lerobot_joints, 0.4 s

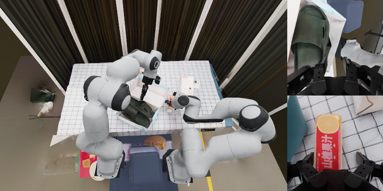R joints 95 -47 -109 -153 -112 145 51, 421 -211 32, 36 3 -93, -24 -96 -12, 85. L joints -13 19 -15 -105 -2 76 20, 369 47 229, -69 25 -68, -71 -4 70, 36. Camera -158 24 1177, 50 1 -87, 6 -100 2
{"right_j1.pos": 94.8, "right_j2.pos": -46.8, "right_j3.pos": -108.8, "right_j4.pos": -153.1, "right_j5.pos": -112.1, "right_j6.pos": 144.9, "right_j7.pos": 50.7, "right_grip.pos": 100, "left_j1.pos": -12.8, "left_j2.pos": 19.1, "left_j3.pos": -14.9, "left_j4.pos": -104.5, "left_j5.pos": -1.7, "left_j6.pos": 76.4, "left_j7.pos": 20.1, "left_grip.pos": 42}

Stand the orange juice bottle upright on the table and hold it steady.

{"right_j1.pos": 97.4, "right_j2.pos": -46.2, "right_j3.pos": -109.4, "right_j4.pos": -151.8, "right_j5.pos": -110.2, "right_j6.pos": 143.1, "right_j7.pos": 50.6, "right_grip.pos": 100, "left_j1.pos": -12.8, "left_j2.pos": 19.1, "left_j3.pos": -14.9, "left_j4.pos": -104.5, "left_j5.pos": -1.7, "left_j6.pos": 76.4, "left_j7.pos": 20.1, "left_grip.pos": 42}
